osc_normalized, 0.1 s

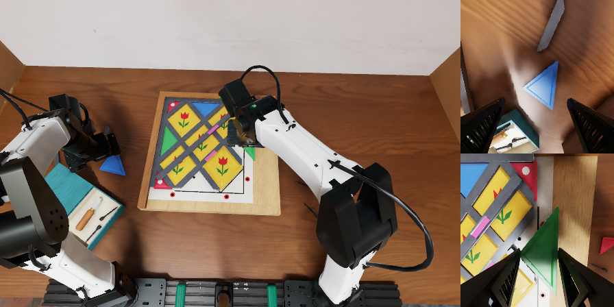R 401 -51 119, 35 -1 -94, -3 -100 0, 55. L 355 377 61, 13 6 -99, 46 -89 0, 91. Camera 48 -1 751, 43 -1 -90, 1 -100 2

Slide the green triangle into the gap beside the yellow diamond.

[0.000, 0.000, 0.000, 0.000, 0.000, 0.000, 0.03, 0.000, 0.000, 0.000, 0.000, 0.000, 0.000, -1.00]
